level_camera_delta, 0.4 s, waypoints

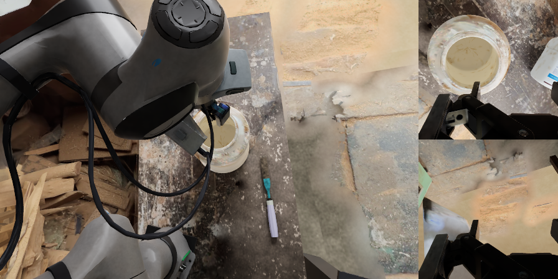R 482 447 42, 11 88 45, -97 0 24, 88. L -96 531 218, -15 98 13, -77 -20 60, 88. Camera 855, -13 96 25, 99 13 0

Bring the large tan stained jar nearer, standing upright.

R500500500 L501502502499500501500
